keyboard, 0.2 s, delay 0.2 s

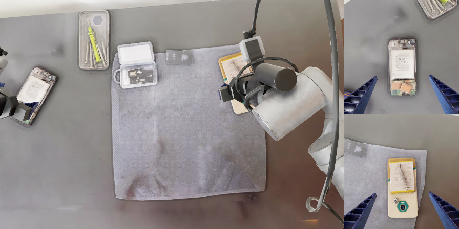R 159 787 194, -12 90 43, 96 -1 28, 102. L -407 791 160, 19 92 34, 88 0 -47, 102. Camera 861, -3 99 13, 100 3 0

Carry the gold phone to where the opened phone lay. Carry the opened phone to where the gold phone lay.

esc
